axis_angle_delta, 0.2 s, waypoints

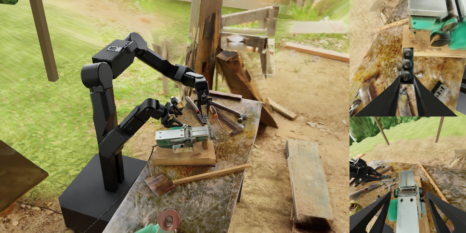R 425 -164 261, 77 40 -51, 34 -92 -20, 75. L 488 77 145, 31 -54 -78, -92 -38 -10, 28. Camera 862 -1469 1219, -28 78 -56, 94 34 0

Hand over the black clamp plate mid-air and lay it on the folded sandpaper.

right position: -0.4 2.0 1.0; rotation: -0.41 -0.34 0.85 10.3; gripper: 7.6
left position: -1.9 0.0 3.5; rotation: 0.12 -0.37 -0.92 9.2; gripper: 0.0
